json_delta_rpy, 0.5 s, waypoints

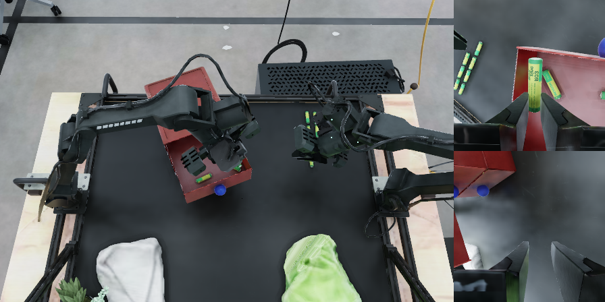R 89 -187 149, 1 67 -74, 0 -74 -67, 18. L 51 -8 244, 1 -39 -92, -47 81 -34, 9. Camera -309 -5 1037, 42 1 -91, 1 -100 -1

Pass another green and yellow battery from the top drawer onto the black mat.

{"right": {"position": {"x": -12.7, "y": 15.6, "z": 25.0}, "rotation": {"roll": 9.5, "pitch": 0.0, "yaw": -0.1}, "grip": 0.24}, "left": {"position": {"x": 5.1, "y": -29.4, "z": 6.7}, "rotation": {"roll": -8.8, "pitch": -6.7, "yaw": -10.6}, "grip": 0.00}}
